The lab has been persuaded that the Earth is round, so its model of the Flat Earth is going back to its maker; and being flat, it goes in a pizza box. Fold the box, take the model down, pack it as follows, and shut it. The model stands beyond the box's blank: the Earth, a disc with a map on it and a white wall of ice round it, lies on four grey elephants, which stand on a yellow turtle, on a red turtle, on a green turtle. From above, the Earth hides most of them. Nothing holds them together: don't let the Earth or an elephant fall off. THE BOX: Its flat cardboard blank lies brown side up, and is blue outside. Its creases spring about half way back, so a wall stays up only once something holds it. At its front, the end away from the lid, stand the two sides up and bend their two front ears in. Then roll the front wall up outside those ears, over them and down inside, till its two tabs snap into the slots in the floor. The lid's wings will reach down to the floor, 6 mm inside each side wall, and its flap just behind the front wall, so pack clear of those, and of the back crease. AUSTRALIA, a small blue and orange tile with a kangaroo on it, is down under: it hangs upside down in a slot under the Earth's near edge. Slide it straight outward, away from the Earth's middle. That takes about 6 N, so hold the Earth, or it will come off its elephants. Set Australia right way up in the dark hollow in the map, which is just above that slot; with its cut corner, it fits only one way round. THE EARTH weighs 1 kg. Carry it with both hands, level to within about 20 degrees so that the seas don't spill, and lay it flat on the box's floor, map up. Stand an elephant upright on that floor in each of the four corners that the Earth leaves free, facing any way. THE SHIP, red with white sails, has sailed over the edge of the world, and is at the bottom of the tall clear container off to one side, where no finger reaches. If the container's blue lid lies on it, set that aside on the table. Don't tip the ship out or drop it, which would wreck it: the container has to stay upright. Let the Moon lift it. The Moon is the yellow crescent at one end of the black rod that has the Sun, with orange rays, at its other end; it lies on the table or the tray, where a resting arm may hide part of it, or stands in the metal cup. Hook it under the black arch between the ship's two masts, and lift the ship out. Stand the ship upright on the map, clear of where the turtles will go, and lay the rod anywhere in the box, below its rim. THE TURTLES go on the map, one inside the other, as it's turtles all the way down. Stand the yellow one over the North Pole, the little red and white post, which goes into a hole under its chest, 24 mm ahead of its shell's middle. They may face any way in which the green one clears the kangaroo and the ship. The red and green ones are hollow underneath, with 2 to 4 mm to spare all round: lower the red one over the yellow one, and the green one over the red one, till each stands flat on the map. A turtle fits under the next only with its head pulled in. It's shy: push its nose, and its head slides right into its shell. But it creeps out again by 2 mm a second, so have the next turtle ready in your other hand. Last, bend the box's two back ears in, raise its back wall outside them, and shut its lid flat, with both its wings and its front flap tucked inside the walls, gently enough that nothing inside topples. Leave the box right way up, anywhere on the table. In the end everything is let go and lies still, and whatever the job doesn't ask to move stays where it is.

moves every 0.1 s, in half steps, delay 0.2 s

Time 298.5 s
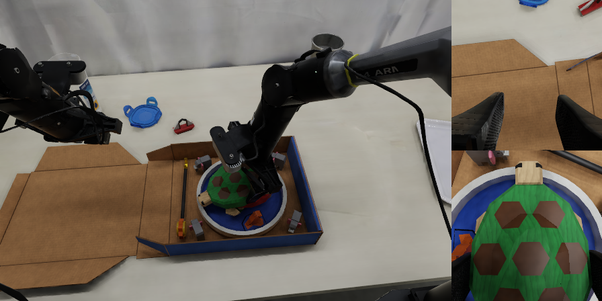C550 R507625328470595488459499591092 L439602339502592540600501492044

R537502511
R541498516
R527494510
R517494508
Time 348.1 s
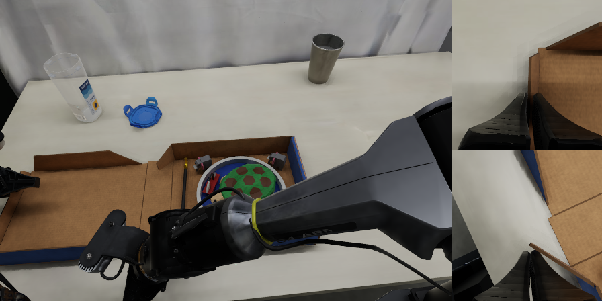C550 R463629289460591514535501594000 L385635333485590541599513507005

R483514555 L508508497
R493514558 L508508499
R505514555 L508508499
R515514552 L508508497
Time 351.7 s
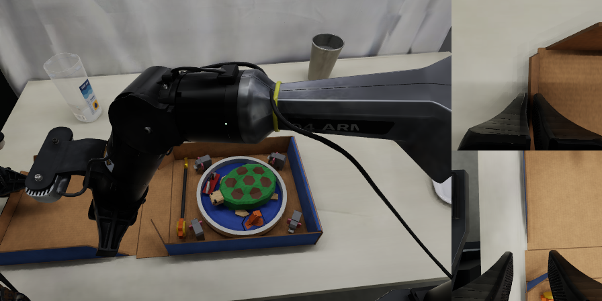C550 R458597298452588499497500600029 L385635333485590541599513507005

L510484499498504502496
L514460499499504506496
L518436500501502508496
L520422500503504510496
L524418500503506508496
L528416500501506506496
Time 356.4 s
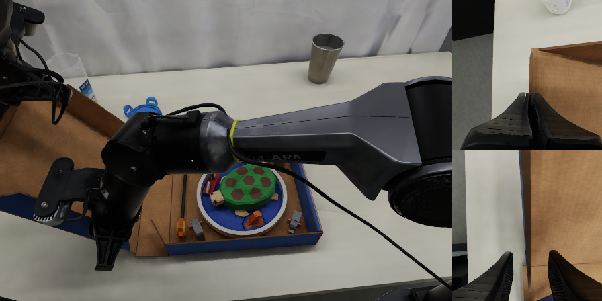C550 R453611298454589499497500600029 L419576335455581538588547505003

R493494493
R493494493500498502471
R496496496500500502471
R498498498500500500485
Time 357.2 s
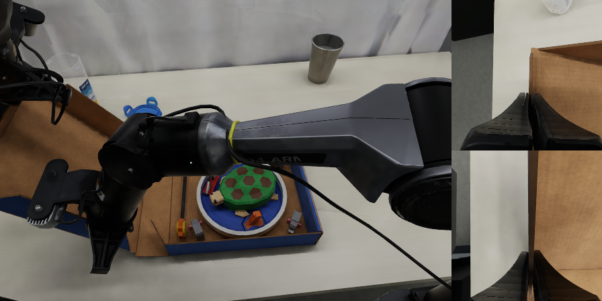C550 R451610297452588499496499600002 L419576335455580538588547505003

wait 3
L500500500500498500514
L500500500500500500511
L500500500502498498507
L504500504507494495500
L505502507507494495500
L505502507505496494500
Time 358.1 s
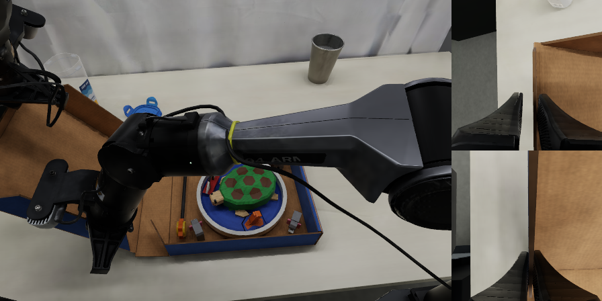C550 R451610297452588499496499600002 L418575334453580537587550502013

L503502506504498496513
L504502504502500498513
L504502502500500498507
hold
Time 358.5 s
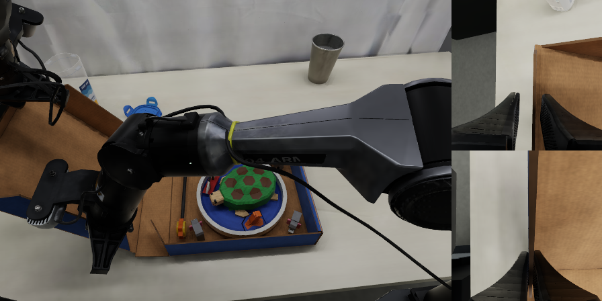C550 R451610297452588499496499600002 L418575335454580538587548505025

hold
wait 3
L511482491
L524460482
L522452476507498493500
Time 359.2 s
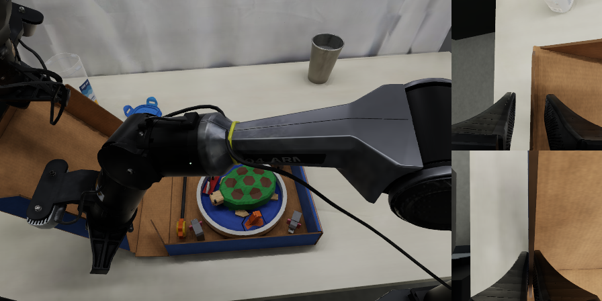C550 R451610297452588499496499600002 L419575335454580538588548505025

L515450471514494483500
L498466480514482473500
L487480491511474469500
R510496503499500510498 L478490494509468467500
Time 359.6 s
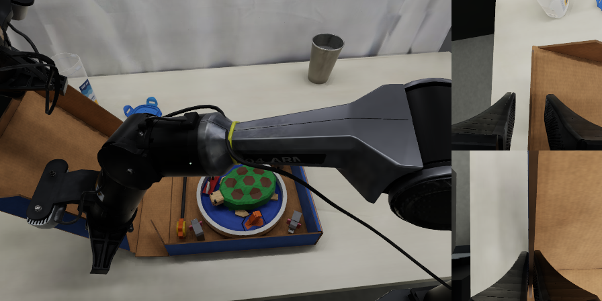C550 R451610297452588499496499600002 L422568333458581541590543509025

R522492506498500520498 L478494496507466466500
R530488507498498528498 L480498498507466464495
R532484505497496534498 L482502500507466464495
R534482505497498534498 L484504501507468463500
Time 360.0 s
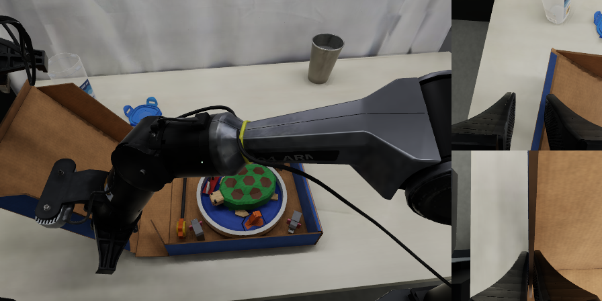C550 R453610297447585498496499600002 L419566332466585539593525527024

R534482505499500534498 L486502501509468463500
R532482503499502530498 L488502503510468461500
R532482503502504526498 L490502505510470461500
R522484502501504516498 L493504505512470461495
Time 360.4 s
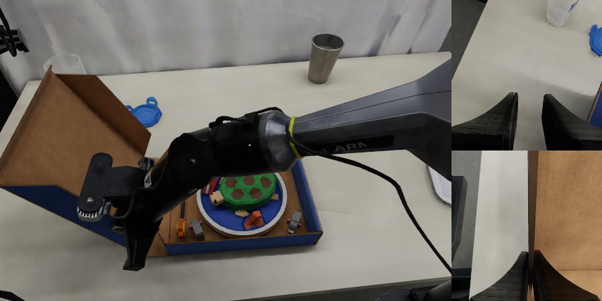C550 R459608297432573496494500600002 L415566332478590538588502547021

R514486501501502510498 L495504506512472461495
R506488503 L499506508512474461495
R506490503 L501508510514474461500
R504490502 L505508510514474459500
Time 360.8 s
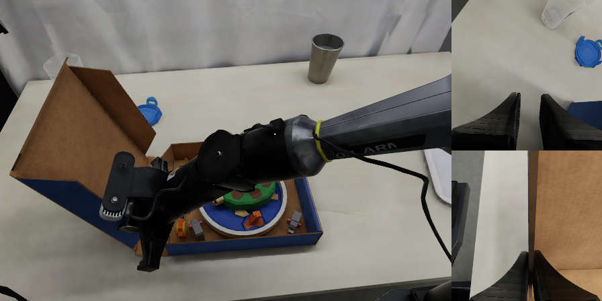C550 R461607297427568497496500600002 L414566333489591541579483559016

R504490502 L509512511514474459500
R504490502 L515516509514476457500
R502492502 L517518510514478457500
R500494502 L521518510512478455495
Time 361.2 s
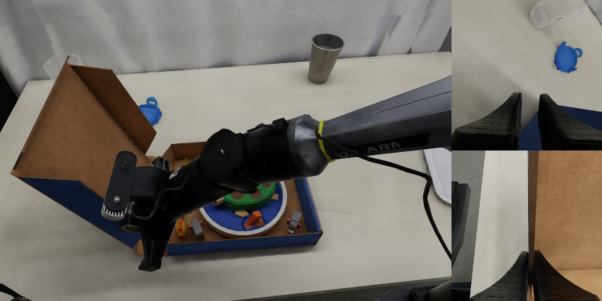C550 R461607297427568497496500600002 L414567334502588547564463567014

L525516512512478455495
L529516511512478455500
L531518511510478455500
L533520511508480453500
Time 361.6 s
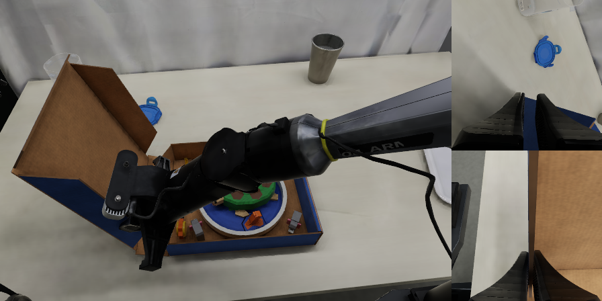C550 R462606297426568497496500600002 L418570336518582555541443571010

L537520511508480453500
L539520512508480453500
L541522512506480452500
L539520512504482456500
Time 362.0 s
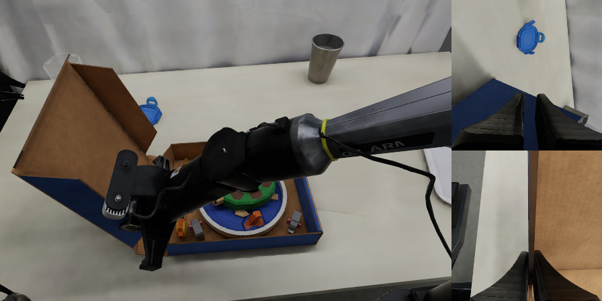C550 R462606297426568497496500600002 L423572337530574560520434572010

L535518509503486462500
L530516507501488468500
L522512504500492476500
L518512504500494480490
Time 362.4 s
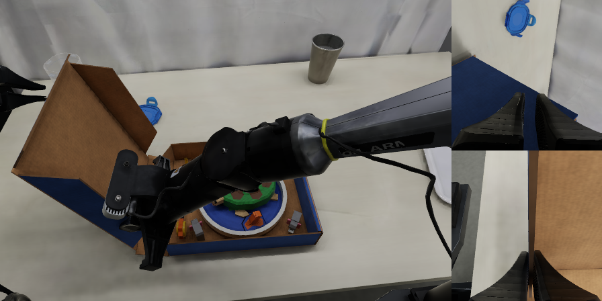C550 R462606297426568497496500600002 L429575339540564566496430571010

L518512504500494482490
L518514504500494482500
L520514504498494482500
L522514504498496480500
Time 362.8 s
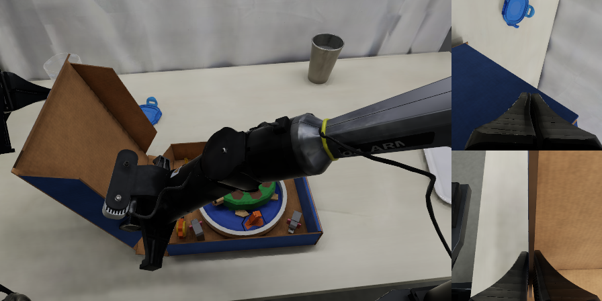C550 R462606297426568497496500600002 L431576339543560568486430570000

L518512502499496484500
L514508499499498490500
L510506499
L508504499
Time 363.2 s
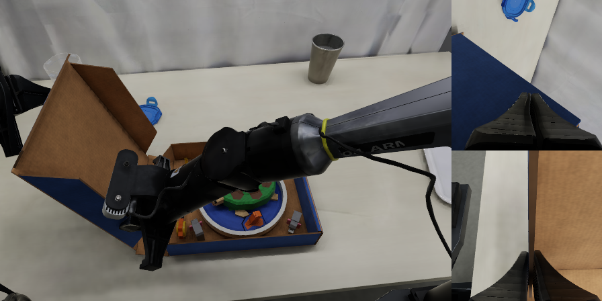C550 R462606297426568497496500600002 L433577340545557569479432570000

L506504499
L506504499
L506504499
L504502498
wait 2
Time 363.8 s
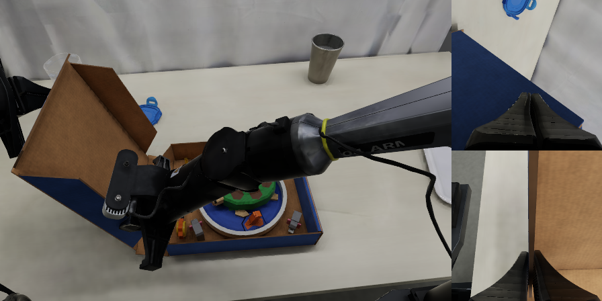C550 R462606297426568497496500600002 L434578340546556569478432570000

hold
L510500501
L518500504
L522500504
L522498504502500500500
R500502498500500498514 L514496503
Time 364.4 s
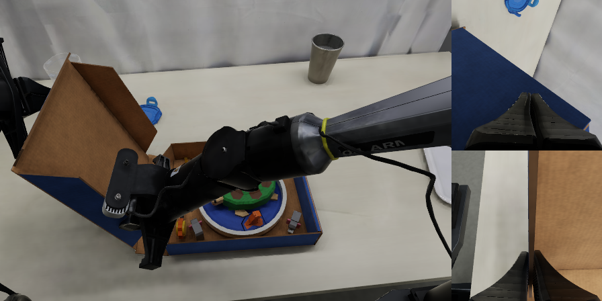C550 R462606298426567497496500600002 L436579340547557568479433571000

R500500498500500498511 L506494501
R502502498500498498508 L500494500
R507514495 L500494500
R507518493500496496500 L500494500
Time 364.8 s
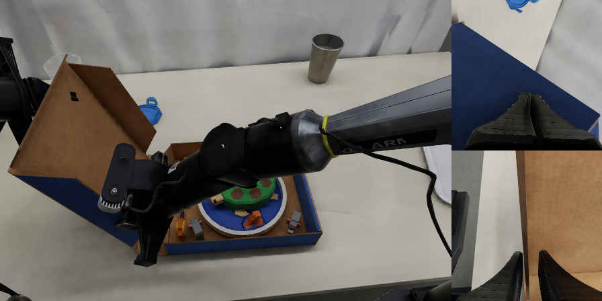C550 R461604298425566498498501600013 L438579341547556568479433571000

R507516491 L500492500
R507516491498498496513 L500494500
R505512492498498496513 L500496500
R502508496498498498507
